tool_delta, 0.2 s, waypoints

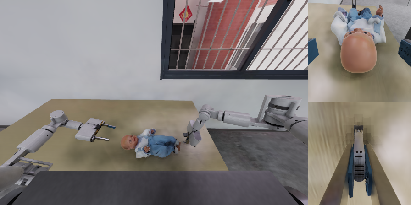R 270 710 348, -8 100 1, 10 0 100, 9. L -321 571 344, 94 32 -6, -4 -6 -100, 94. Base. Camera 739, 0 64 77, 100 1 0

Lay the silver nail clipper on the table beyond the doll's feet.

R500500504500500499491 L500500500500500500500
